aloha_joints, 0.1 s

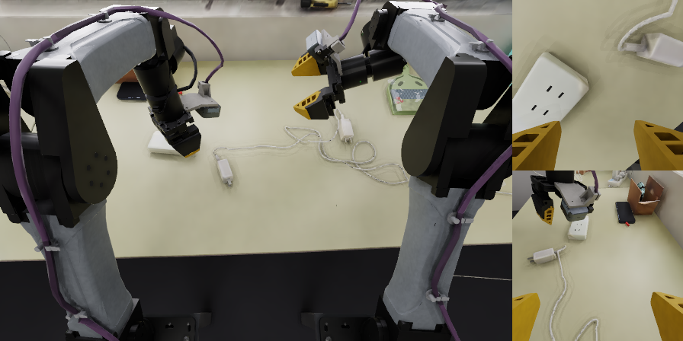R joints -3 136 118 -76 -65 -94, 459 -85 139, 2 91 -42, 100 -3 -1, 92. L joints -5 125 104 -81 6 49, 369 163 66, -22 -8 -97, -77 -60 23, 58. Camera 56 4 552, 45 0 -89, 0 -100 0
[-0.085, 2.189, 1.814, -1.414, 0.105, 0.850, 0.63, -0.055, 2.378, 2.065, -1.332, -1.141, -1.642, 0.99]

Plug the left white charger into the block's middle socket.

[-0.157, 2.160, 1.867, -1.499, 0.172, 0.204, 0.54, -0.054, 2.377, 2.069, -1.328, -1.143, -1.639, 1.00]
